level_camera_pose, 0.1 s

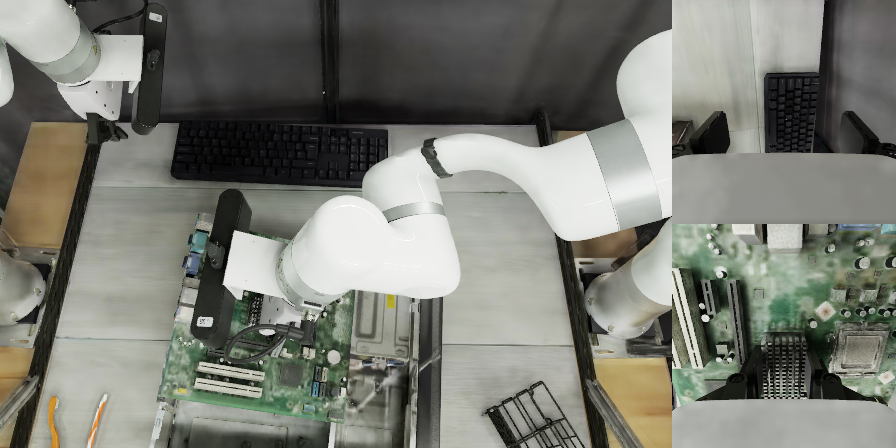R -83 728 215, -35 94 2, 10 1 100, 36. L -330 713 543, 0 96 26, 2 -26 96, 88. Camera 973, 1 90 43, 100 -1 0
R479682304465594502510501600036 L418678386500596526502474596088

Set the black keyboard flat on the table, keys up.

R470692309462593504511500599000 L418678386500596526501474596089
